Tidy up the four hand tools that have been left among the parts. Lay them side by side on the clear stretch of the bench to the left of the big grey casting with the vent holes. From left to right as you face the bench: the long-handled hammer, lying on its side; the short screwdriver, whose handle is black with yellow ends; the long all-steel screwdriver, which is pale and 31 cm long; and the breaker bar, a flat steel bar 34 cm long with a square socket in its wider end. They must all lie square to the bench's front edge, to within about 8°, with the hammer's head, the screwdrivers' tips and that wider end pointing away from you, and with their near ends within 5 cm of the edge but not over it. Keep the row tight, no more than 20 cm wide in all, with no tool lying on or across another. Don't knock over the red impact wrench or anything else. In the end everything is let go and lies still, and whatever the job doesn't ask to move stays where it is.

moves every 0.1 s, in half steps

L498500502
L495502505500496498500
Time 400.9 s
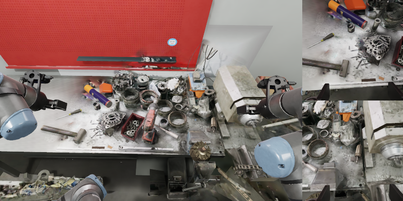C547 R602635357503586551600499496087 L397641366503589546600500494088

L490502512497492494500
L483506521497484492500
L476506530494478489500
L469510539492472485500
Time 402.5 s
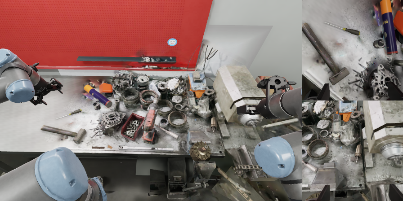C547 R602635357503586551600499496087 L375659398505596528569477569088

L444614617479418481500
L450624616477418483500
L454632616477418483500
L459640613478418485500
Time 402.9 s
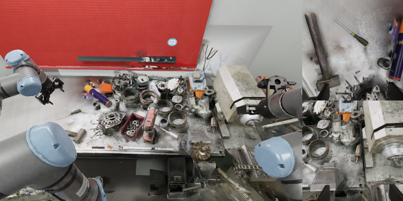C547 R602635357503586551600499496087 L368674412504598520540480590088

L465644608480420487500
L470650603480420491500
L476652598481424493500
L481652592481426495500
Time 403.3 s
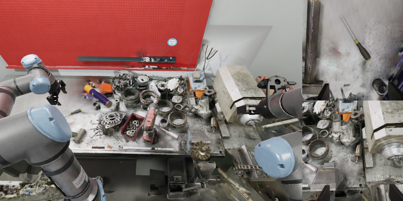C547 R602635357503586551600499496087 L364691424503599513507487599088

L486652585481428497500
L491648576484432498500
L496644569486436498500
L499636561486442500500
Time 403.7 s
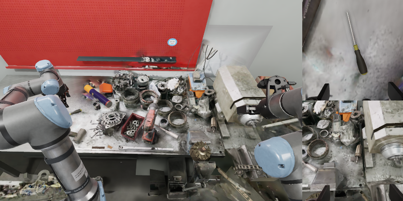C547 R602635357503586551600499496087 L363709433502600506478494597088

L500628555488448500500
L502616546490452501500
L503602538490458501500
L504586532492466503500
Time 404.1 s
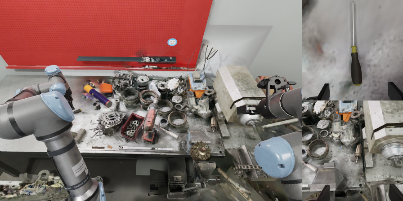C547 R602635357503586551600499496087 L363724439501600502459499591088

L503568524494474503500
L503550518496482503500
L502532512498488500500
L501518508498492500500
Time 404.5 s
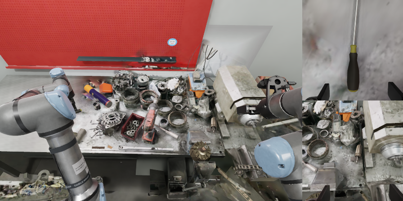C547 R602635357503586551600499496087 L363730441500600500451500587088

L501510504
L501504504
hold
hold
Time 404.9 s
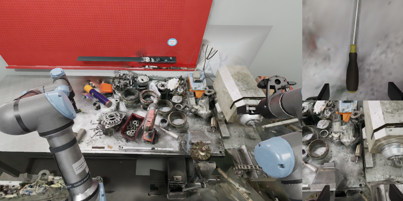C547 R602635357503586551600499496087 L363731442500600499449501586088

hold
hold
L507508495500506500462
L512512488500510500462
L512524488500510500462
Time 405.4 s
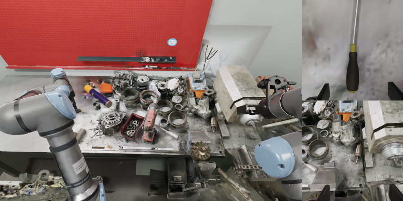C547 R602635357503586551600499496087 L364732441500600499451501587080

L510534488500508500490
L505538493502504500477
L503542495500502500492
L501540496
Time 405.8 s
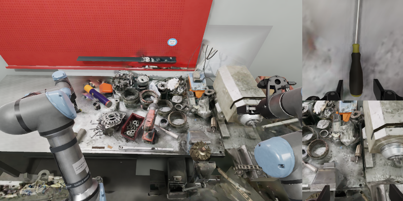C547 R602635357503586551600499496087 L364736441500600500453500588050

L502536498
L502530498
L502524498
L502518498
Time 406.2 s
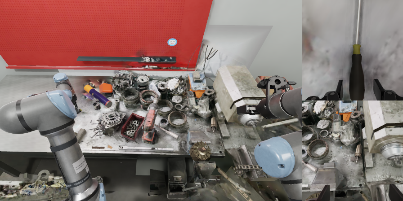C547 R602635357503586551600499496087 L365739441500600499453501588050

L502514498
L500508498500500500460
L500506498500500500460
L500504498500500500460
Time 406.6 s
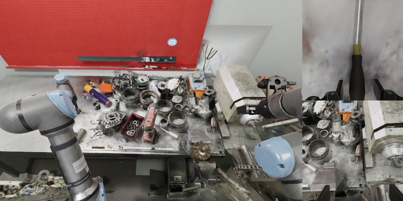C547 R602635357503586551600499496087 L365740441500600499453501588043

L500504498
L500502498500500500464
L500502498500500500475
L502502498500500500476
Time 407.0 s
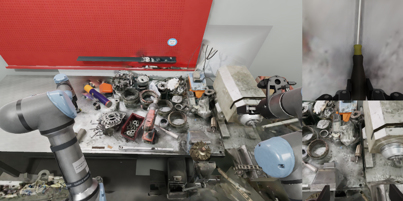C547 R602635357503586551600499496087 L365740441500600500453500588025

L502502498500500500476
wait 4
L501490496
L501478496
L501466496
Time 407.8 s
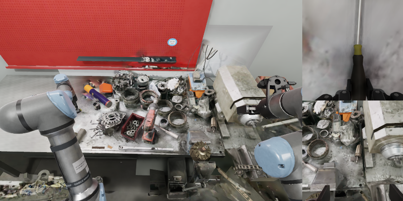C547 R602635357503586551600499496087 L365740440500600500453500588025

L500454498
L498446502
L499442504
L499446504
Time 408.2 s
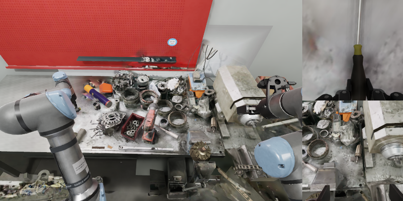C547 R602635357503586551600499496087 L365735440500600499453501588025

L498456502
L498468502
L498478502
L498484502
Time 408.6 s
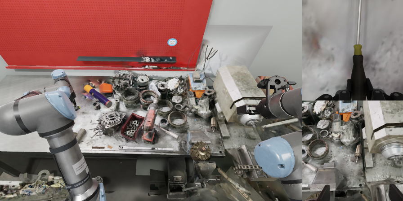C547 R602635357503586551600499496087 L365732440500600499453501588025

L498488502
L498490502
L498494502
hold
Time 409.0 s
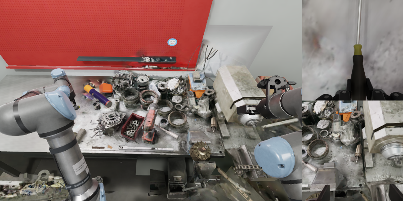C547 R602635357503586551600499496087 L365730440500600500453500588025

hold
hold
L500502500500502500490
L504502497500508500490
L505502495500516500490
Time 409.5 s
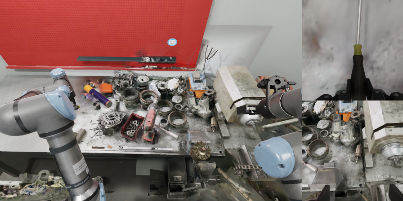C547 R602635357503586551600499496087 L365730440500600500454500589025

L511502492500526500490
L517504490500538500490
L520504487500550500490
L526504484500560500490
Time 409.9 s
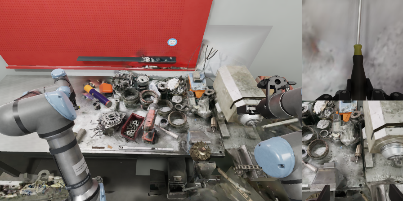C547 R602635357503586551600499496087 L366730439500600500467500594025

L528502484500568500490
L532502481500576500490
L535502479500582500490
L537502477498588500490
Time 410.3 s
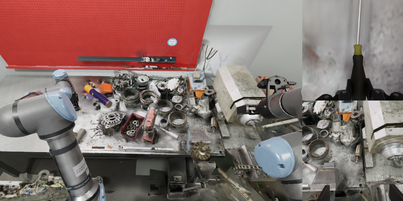C547 R602635357503586551600499496087 L369730437500600500496500600025

L539502476498592500490
L539504474498596500490
L539504474500598500490
L538504472500598500490
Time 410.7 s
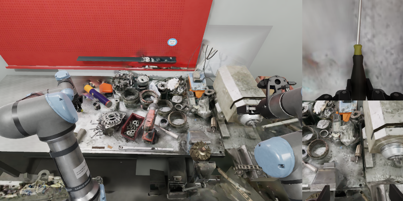C547 R602635357503586551600499496087 L373730435500600500535500594025

L538504472500596500490
L538504472500594500490
L537504475500590500490
L535502475500586500490
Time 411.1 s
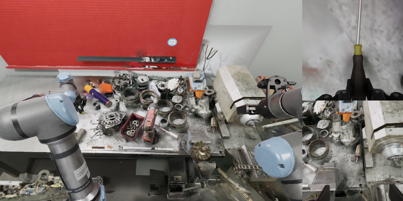C547 R602635357503586551600499496087 L377730432499600500568500573025

L533502475498580500490
L531502477498574500490
L527504480498566498490
L524504482500556500490
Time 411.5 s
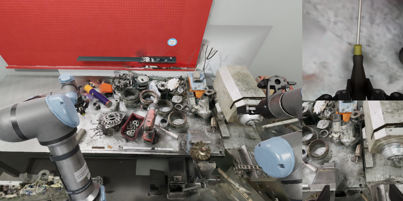C547 R602635357503586551600499496087 L381730429499600500588501548025

L520504485500544498490
L516504488500532500490
L511504492500520500490
L507504495500512500490
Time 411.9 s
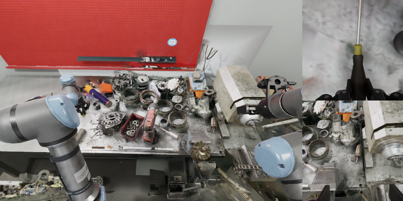C547 R602635357503586551600499496087 L382730428500600500594500535025

L506502497500506500490
L504502497
L504502497
L504502497
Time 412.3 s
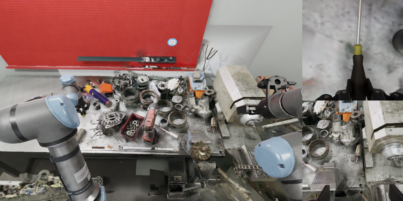C547 R602635357503586551600499496087 L383730428500600500594500533025

L504504497
L504504497
L504502497
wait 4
L500514500
L500526500
L500536500
L500546500
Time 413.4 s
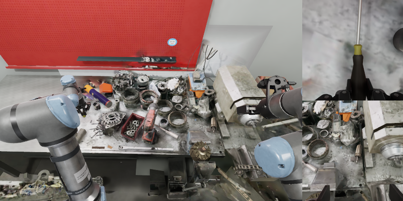C547 R602635357503586551600499496087 L383732427499600500594500533025

L500546500
L500542500
L500538500
L500532500
